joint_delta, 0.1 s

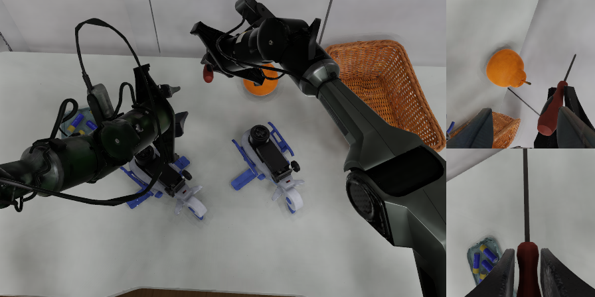R joints 29 140 -128 25 45 36, 525 63 181, 39 58 -72, -13 -73 -67, 14. L joints -31 95 -49 -55 -11 -70, 411 113 197, 77 -28 -57, 63 31 71, 41. Camera 16 0 761, 48 4 -88, 7 -100 0

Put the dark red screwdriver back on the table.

R508533503509479312486 L593470476688730521501
